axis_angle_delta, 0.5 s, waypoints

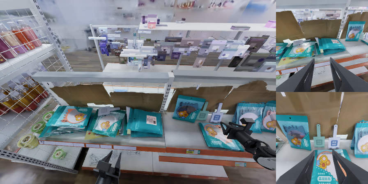R 436 -485 177, 92 -6 -39, -7 -100 -1, 49. L 269 164 198, 94 -22 -27, -23 -97 0, 43. Base. Camera 155 59 724, 71 0 -70, 0 -100 0

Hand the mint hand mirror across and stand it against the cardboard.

right position: -1.9 -0.5 1.8; rotation: 0.04 -0.90 0.43 1.2; gripper: 5.0
left rotation: -0.65 0.70 -0.27 0.6; gripper: 4.5
